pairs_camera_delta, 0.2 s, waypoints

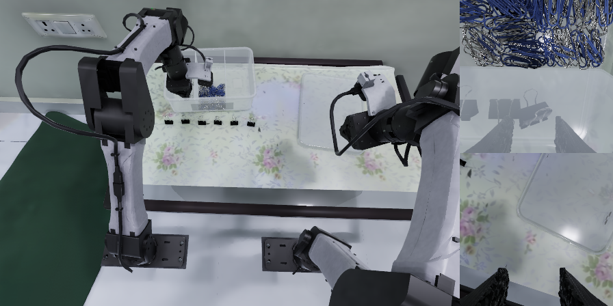R 265 -51 517, -11 -4 99, 96 -25 10, 38. L -139 -194 751, 8 38 92, 4 92 -38, 33. Camera 662, 0 -38 -93

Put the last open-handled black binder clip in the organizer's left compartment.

R: position x=+0 y=+0 z=+0 grip=-1 | L: position x=+0 y=-6 z=-21 rotation rx=-0.3 ry=-0.1 rz=-0.1 grip=-1
